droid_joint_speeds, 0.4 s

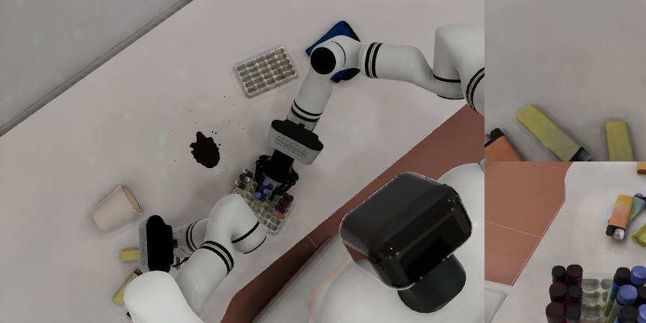R joints 38 106 -125 -47 95 64 -102, 261 -35 21, -16 63 -76, 97 25 0, 26. L joints -53 -113 163 68 -25 -83 -141, 337 227 15, 37 45 -82, 78 -63 0, 22. Camera 117 178 1203, 18 -18 -97, -70 -71 0

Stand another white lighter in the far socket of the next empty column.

[0.00, 0.00, 0.00, 0.00, 0.00, 0.00, 0.00, 0.57, -0.01, 0.05, -0.04, 0.13, -0.02, -0.10, 0.00, 1.00]
